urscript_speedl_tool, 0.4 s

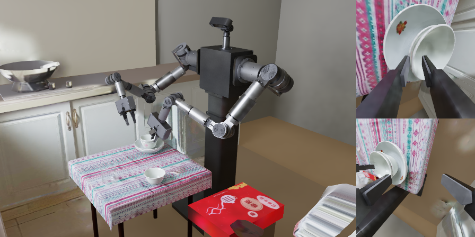R -297 746 1971, 30 90 -30, -62 43 66, 79. L -143 793 1813, -31 89 34, -62 -47 63, 19. Camera 878, 0 34 94, 100 0 0

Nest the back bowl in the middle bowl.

speedl(in_tool([0.000, 0.000, 0.000, 0.00, 0.00, 0.00]), a=5) # right
rq_move(0) # right
speedl(in_tool([0.000, -0.002, -0.060, -0.01, 0.01, 0.00]), a=5) # left
rq_move(171) # left
